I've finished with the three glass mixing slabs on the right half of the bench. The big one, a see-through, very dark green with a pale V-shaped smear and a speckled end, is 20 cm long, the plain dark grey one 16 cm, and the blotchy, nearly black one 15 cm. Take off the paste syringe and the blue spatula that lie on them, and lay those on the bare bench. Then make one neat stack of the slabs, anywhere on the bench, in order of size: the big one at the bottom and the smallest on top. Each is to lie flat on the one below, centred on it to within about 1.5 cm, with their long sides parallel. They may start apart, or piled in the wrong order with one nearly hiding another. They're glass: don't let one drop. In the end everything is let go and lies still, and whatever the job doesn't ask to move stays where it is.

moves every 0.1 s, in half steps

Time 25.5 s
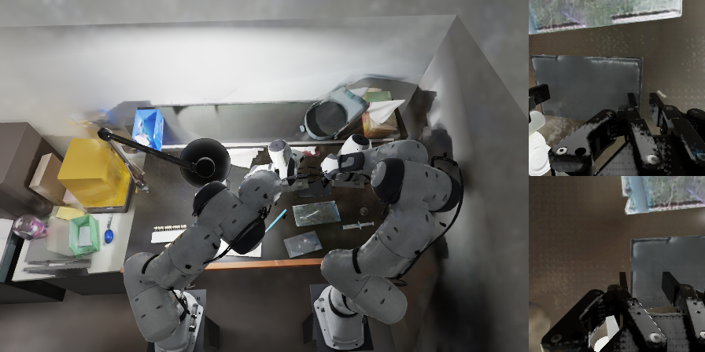C557 R579808431482598498402482494044e598662349 L542808430530595501405530494021e479685337

R497516503500502500500 L503514503
R499510504 L501508501
R497508503 L501506501
R500510500 L501506501
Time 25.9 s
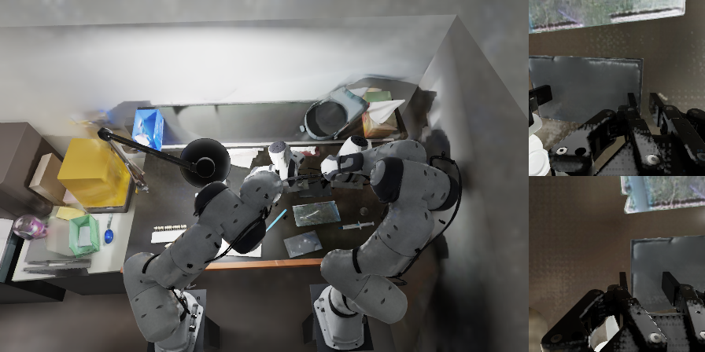C557 R578810431483598498402483495044e599663350 L542810430530595502405530494021e479686338

R500508500 L501506501
R499508501 L501506501
R496508502 L501506501
R497508503 L503508500
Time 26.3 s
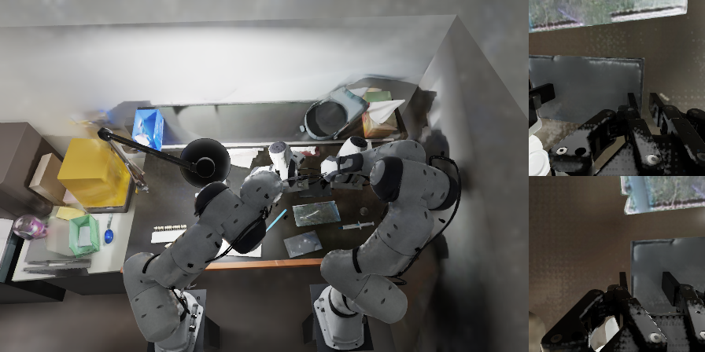C557 R578811431483598498402483495044e599664351 L542810430530595502405531494021e479687338

R499508501 L503510500
R499506501 L500510500
R500506500 L499510499
R500506500 L499510499
R500506500 L499510499
R500506500 L499510499
R500506500 L499510499
R500506500 L499510499
R500506500 L499510499
R500506500 L499510499
R500506500 L499510499
R500506500 L499510499
R500506500 L499510499
R500506500 L499510499
R497500500 L501502499
R494496500 L504496498
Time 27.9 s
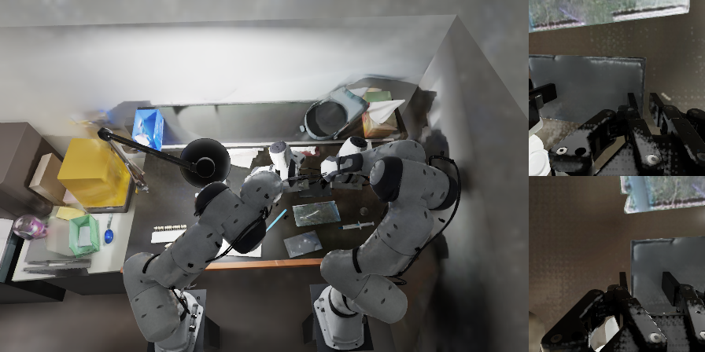C557 R578811431483598498402483495044e599664351 L543810430531595502405531495021e480687338

R489496500 L508496500
R487496499 L510498501
R487496499 L510500501
R489496498 L510502501
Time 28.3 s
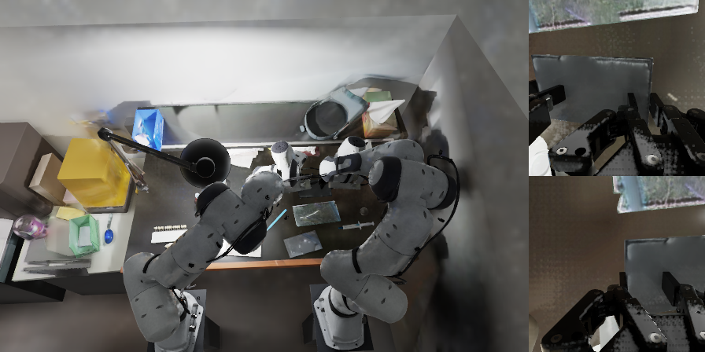C557 R576811431483599498402483495044e598664351 L544810430530595502405530495021e480688338

R484496499 L514498499
R480496498 L517496499
R477494498 L518492498
R476490497 L521488498
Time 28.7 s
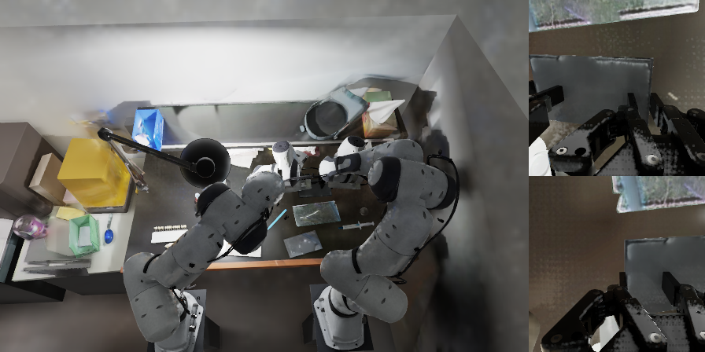C557 R576810431484599499401484495044e597663350 L544810431529596502405529495021e480688338

R476484497 L521478498
R476480497 L521472498
R476486497 L520476496
R474494495 L521484495
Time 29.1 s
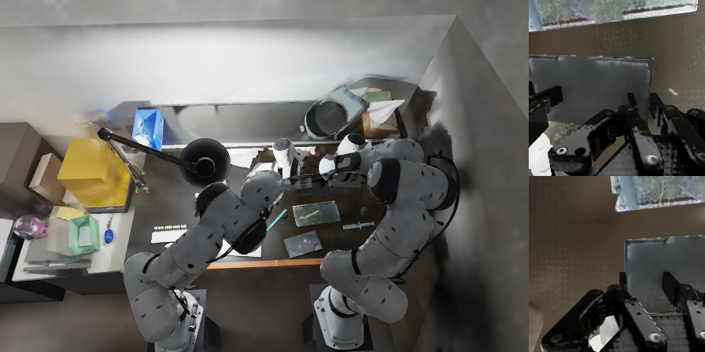C557 R577807432484599499401484495045e596662349 L545807431529596501404529495021e480687338

R474502495 L521490495
R476500497 L520490496
R474500498 L521490498
R474500498 L521490498
R474500498 L521490498
R474500498 L521490498
R474500498 L521490498
R474500498 L521490498
R474500498 L521490498
R474500498 L521490498
R474500498 L521490498
R476496491 L522486491
R475492483 L523482481
R474490463502496504500 L524480459
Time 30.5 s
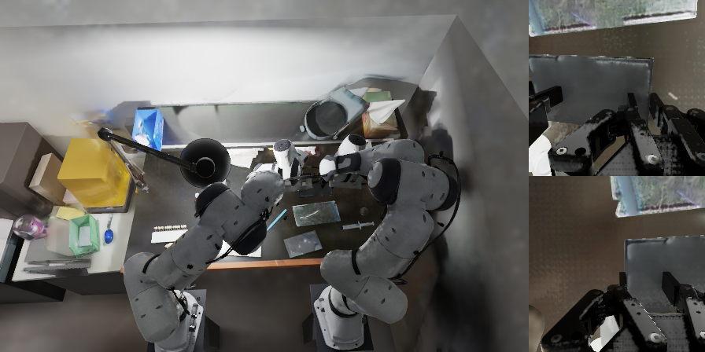C557 R577807429484599499401484495045e596660347 L545807429529596501404529495021e480685336

R472492447502496504500 L522482444501496496500
R472498433500496503500 L520486428501494496500
R472500430499494504500 L521488424501494496500
R473498453 L521488451
